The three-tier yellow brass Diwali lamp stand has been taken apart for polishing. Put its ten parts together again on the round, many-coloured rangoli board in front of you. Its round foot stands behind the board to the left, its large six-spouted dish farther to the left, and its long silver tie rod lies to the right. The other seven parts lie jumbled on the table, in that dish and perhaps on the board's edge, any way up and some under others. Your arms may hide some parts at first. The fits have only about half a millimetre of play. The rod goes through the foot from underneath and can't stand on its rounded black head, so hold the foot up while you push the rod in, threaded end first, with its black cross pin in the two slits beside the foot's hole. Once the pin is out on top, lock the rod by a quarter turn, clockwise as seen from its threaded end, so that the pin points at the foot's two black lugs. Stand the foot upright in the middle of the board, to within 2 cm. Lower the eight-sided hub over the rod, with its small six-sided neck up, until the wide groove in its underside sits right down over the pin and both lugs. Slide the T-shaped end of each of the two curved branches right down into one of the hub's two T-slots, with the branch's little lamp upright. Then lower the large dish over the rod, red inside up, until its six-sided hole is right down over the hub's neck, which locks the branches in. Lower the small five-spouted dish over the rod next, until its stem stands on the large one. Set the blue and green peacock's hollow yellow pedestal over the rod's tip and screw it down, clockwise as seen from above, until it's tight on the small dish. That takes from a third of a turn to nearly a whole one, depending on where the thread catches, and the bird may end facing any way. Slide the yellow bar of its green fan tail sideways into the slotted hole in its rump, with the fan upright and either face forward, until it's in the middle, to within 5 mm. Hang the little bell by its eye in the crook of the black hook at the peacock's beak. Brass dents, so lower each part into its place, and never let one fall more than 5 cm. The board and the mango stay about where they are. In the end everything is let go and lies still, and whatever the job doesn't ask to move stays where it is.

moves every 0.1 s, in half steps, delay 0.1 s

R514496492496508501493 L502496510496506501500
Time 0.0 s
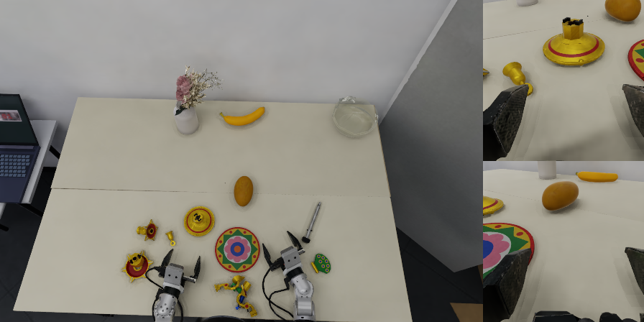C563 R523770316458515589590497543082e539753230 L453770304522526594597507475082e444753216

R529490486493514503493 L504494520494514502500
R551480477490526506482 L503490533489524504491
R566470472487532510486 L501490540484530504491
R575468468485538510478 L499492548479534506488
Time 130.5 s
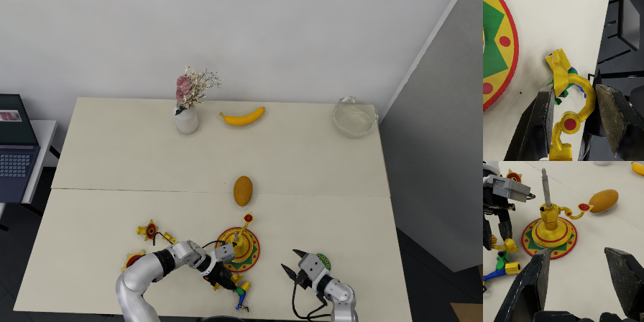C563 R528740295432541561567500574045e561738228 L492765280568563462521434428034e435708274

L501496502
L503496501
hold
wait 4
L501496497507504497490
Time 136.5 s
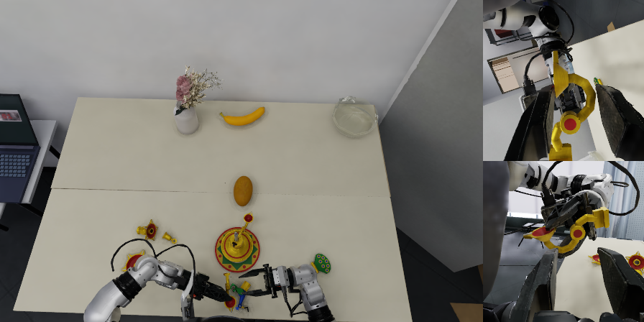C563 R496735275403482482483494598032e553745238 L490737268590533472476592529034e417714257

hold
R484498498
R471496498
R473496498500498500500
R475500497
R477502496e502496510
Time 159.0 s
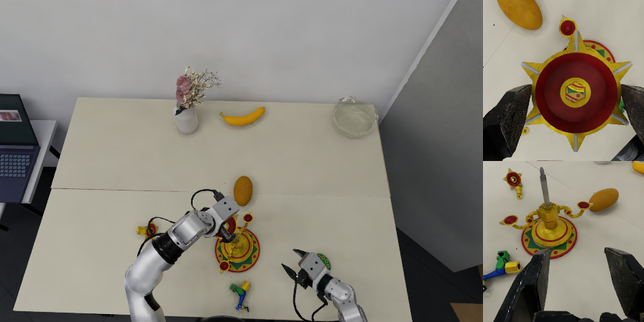C563 R528740295432542560567500575045e570722224 L487732314533591525561500420075e446690274

L526506490501506502490
L520504492503504501490
L520502490503506501490
L520504490500506500490
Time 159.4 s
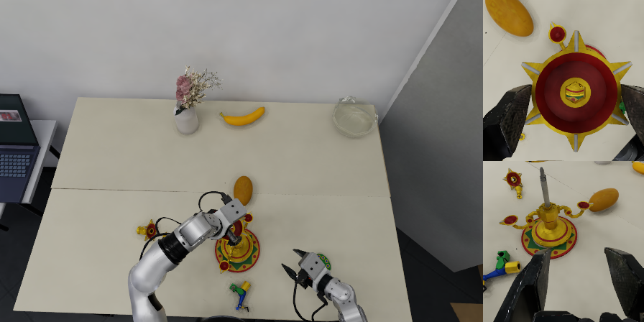C563 R528740295432542560567500575045e570722224 L490733313533591524558500419075e448689274

L520504490500506500490
L520504490
L516502492
L511502496
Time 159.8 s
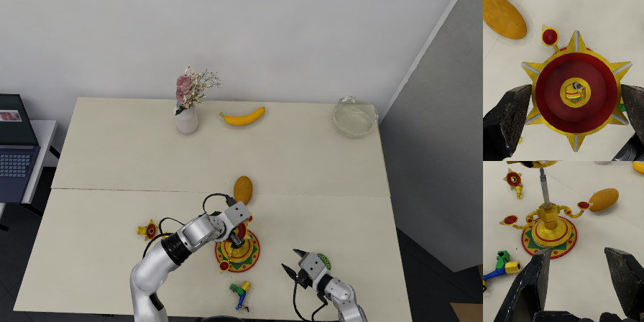C563 R528740295432542560567500575045e570722224 L493734311534591523556500417075e449689275

L506500498
L506500498
L506500498
L504500499
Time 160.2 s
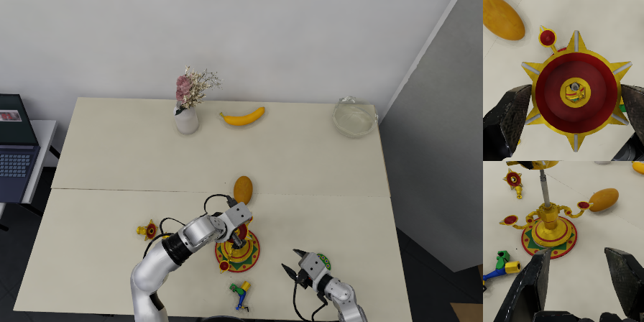C563 R528740295432542560567500575045e570722224 L494734311534591523556500417075e449690275

hold
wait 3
L501510502500502500490
L501522502
L499532503
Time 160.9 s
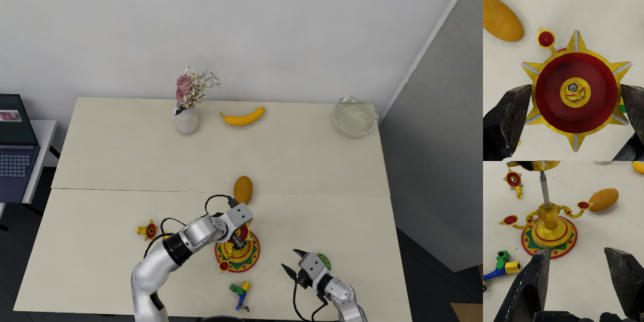C563 R528740295432542560567500575045e570722224 L494735311535591522555500417075e450690275

L496534501
L498532501
L498532501
L498538501
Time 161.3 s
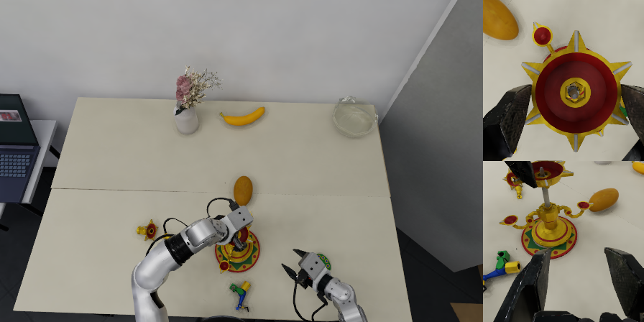C563 R528740295432542560567500575045e570722224 L494740311534591522554500416075e449694276

L497538503
L499536503
L499526503e495528504
L499522503e495528504
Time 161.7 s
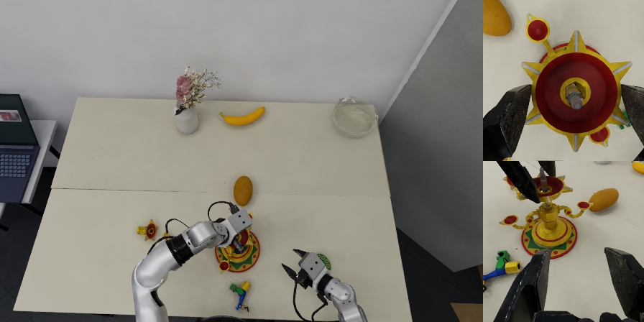C563 R528740295432542560567500575045e570722224 L494747311535591521555499416075e448698277

L499514503
L499512503
L498514501
L501516502
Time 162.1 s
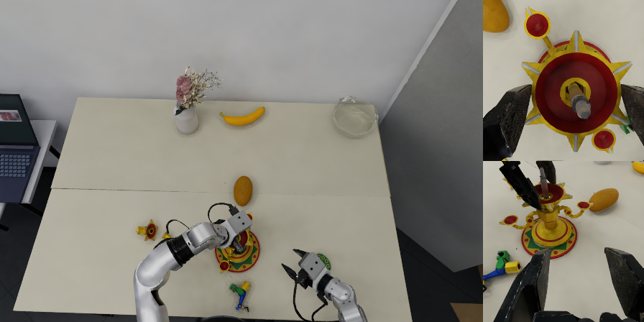C563 R528740295432542560567500575045e570722224 L494750311534591522555499417075e447701277

L501514502
L501510502
L498506501
hold
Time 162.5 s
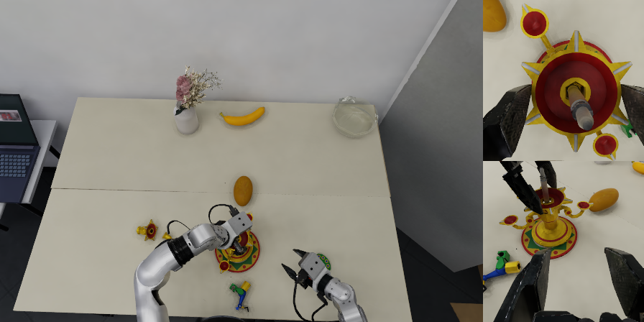C563 R528740295432542560567500575045e570722224 L494752311535591522555499417075e447703278

hold
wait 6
L498502501502500499490
L498506501
L500506500
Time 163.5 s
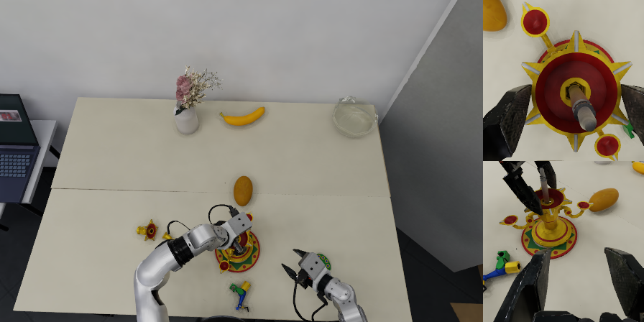C563 R528740295432542560567500575045e570722224 L494753311534591522555500417075e447703278

L501504502
L501502502
L502502499
L503502497
